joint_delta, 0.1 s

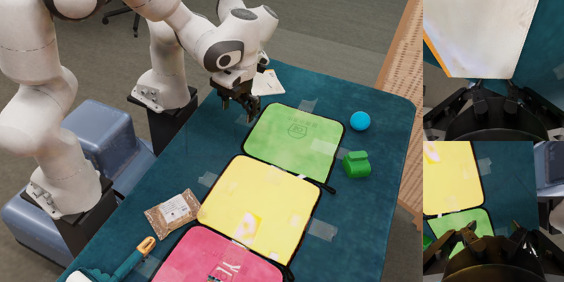R joints 20 11 33 -133 -9 142 118, 307 167 130, 0 0 -100, -98 21 0, 85. L joints 48 3 -6 -168 1 145 -46, 153 384 18, -34 -29 -89, 65 -76 0, 55. Camera 653 -623 904, -34 61 -72, 87 48 0

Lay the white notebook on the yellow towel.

R500500500500500500500501 L494520482529438487468501
